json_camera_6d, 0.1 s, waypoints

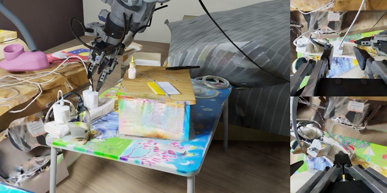R -147 -23 1084, -40 92 -6, -3 6 100, 0. L -146 -67 1002, -43 69 58, 51 -34 79, 45. Camera 457, 1 -92 -38
{"right": {"position": [-0.147, -0.023, 1.084], "rotation": [-0.918, -0.397, -0.002, -0.027, 0.058, 0.998], "gripper": 0.000}, "left": {"position": [-0.146, -0.067, 1.002], "rotation": [-0.745, -0.635, 0.204, 0.508, -0.343, 0.790], "gripper": 0.045}}

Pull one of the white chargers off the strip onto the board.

{"right": {"position": [-0.147, -0.024, 1.083], "rotation": [-0.919, -0.395, -0.001, -0.029, 0.063, 0.998], "gripper": 0.000}, "left": {"position": [-0.159, -0.041, 1.010], "rotation": [-0.746, -0.634, 0.206, 0.503, -0.332, 0.798], "gripper": 0.045}}
